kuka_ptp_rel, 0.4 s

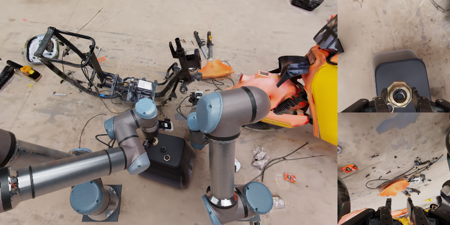R joints 103 -55 133 -221 -115 37, 557 -182 269, 80 -26 -55, 45 86 25, 30. L joints 27 -106 135 -120 -90 -310, 268 92 332, 1 -4 -100, 92 -39 2, 45. Camera -91 31 1201, 51 -2 -86, 0 -100 2

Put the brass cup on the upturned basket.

R: PTP_REL {A1 -5.49, A2 3.11, A3 -8.61, A4 21.44, A5 5.86, A6 16.63}
R: GRIP(30.8)
L: PTP_REL {A1 -0.86, A2 5.98, A3 3.90, A4 -9.43, A5 -0.03, A6 -0.81}
L: GRIP(5.5)
